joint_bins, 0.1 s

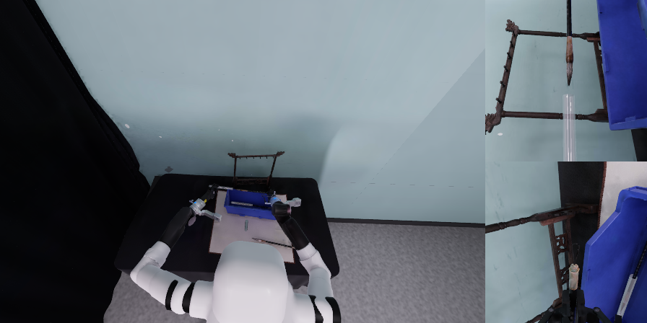R joints 38 17 -35 -95 119 -33 -64, 595 -89 206, 76 15 -63, -64 2 -77, 7. L joints -26 49 38 -80 35 -13 7, 605 233 208, 86 -50 -7, -8 0 -100, 15. Camera -97 33 1262, 66 4 -75, 9 -100 2

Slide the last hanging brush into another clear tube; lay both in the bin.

129 128 128 128 127 128 128 0 128 128 128 128 128 128 127 0
